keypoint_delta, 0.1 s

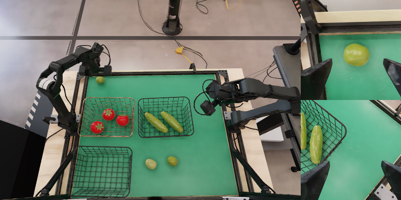R 279 810 383, -30 89 34, 73 -1 68, 79. L -332 962 620, -1 99 11, 100 1 -1, 79. Camera 1033, -1 90 43, 100 1 0

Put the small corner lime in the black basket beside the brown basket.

R500500500496500497503500503 L501522498504501500495500499
